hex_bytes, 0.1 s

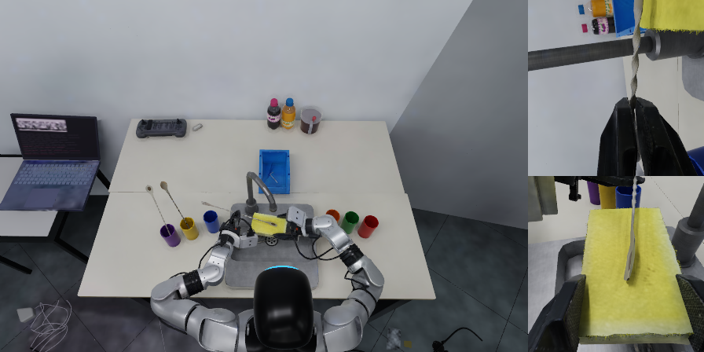R 34 948 415, -91 39 16, 18 1 98, 58. L -91 929 452, 25 26 93, -12 96 -24, 4. Camera 1086, 0 84 54, 100 1 0

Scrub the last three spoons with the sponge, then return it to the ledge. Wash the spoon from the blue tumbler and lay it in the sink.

7CA7EB75F80B80E80C9517FA7FE800800800800FFF
